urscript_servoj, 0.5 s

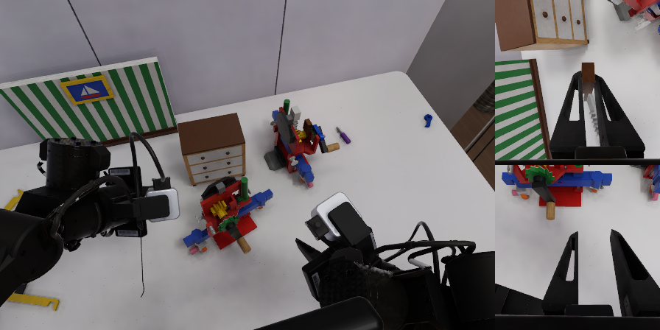R joints 73 82 -69 41 -40 42, 187 -104 199, 72 23 -65, 31 -95 0, 26. L joints -29 96 -77 27 -13 75, 338 109 165, 45 -51 -74, -81 12 -58, 9. Camera 58 25 663, 51 -13 -85, -26 -97 0
servoj([1.2776, 1.4379, -1.1972, 0.7227, -0.6916, 0.7265]) # right
rq_move(184) # right
servoj([-0.5053, 1.6788, -1.3468, 0.4739, -0.2253, 1.3085]) # left
rq_move(229) # left

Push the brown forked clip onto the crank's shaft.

rq_move(183) # right
servoj([-0.6159, 1.5972, -1.3039, 0.3857, -0.3197, 0.9665]) # left
rq_move(255) # left
